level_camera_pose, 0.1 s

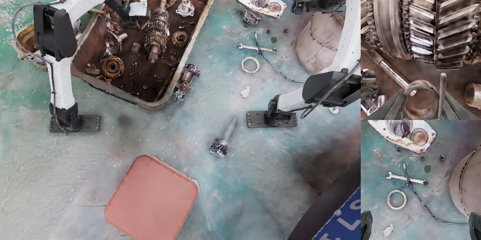R 402 586 529, -2 89 46, 100 1 3, 98. L -186 815 654, 41 91 8, -4 11 -99, 38. Camera 894, -1 96 27, 100 1 0
R600647382498589546600501503098 L453704414541591508496511401038

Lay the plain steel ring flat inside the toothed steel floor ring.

L457683410546586522513518402031
